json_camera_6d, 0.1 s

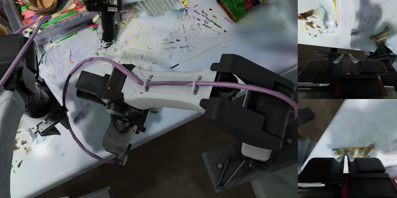R -19 9 864, 7 25 97, -94 -30 14, 9. L -197 61 769, 5 25 97, 81 -58 11, 18. Camera 853, -4 -24 -97
{"right": {"position": [-0.019, 0.009, 0.864], "rotation": [-0.325, 0.921, -0.216, -0.943, -0.300, 0.142], "gripper": 0.009}, "left": {"position": [-0.197, 0.061, 0.769], "rotation": [-0.586, -0.777, 0.230, 0.809, -0.577, 0.112], "gripper": 0.018}}

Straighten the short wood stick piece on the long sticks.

{"right": {"position": [-0.020, 0.008, 0.864], "rotation": [-0.325, 0.922, -0.210, -0.944, -0.301, 0.138], "gripper": 0.024}, "left": {"position": [-0.197, 0.061, 0.769], "rotation": [-0.586, -0.778, 0.228, 0.809, -0.577, 0.112], "gripper": 0.017}}
